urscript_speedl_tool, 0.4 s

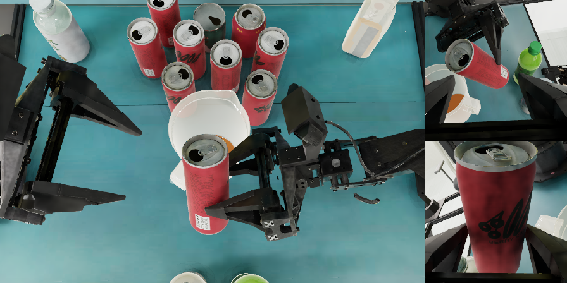R -4 551 95, -97 21 -13, -2 47 88, 55. L -95 415 100, 85 50 -16, -18 -1 -98, 64. Camera 807, -1 96 28, 100 1 0

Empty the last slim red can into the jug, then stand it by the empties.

speedl(in_tool([0.018, 0.020, 0.012, -0.04, 0.03, 0.69]), a=5) # right
rq_move(85) # right
speedl(in_tool([0.001, 0.000, 0.003, 0.00, 0.00, 0.00]), a=5) # left
rq_move(0) # left
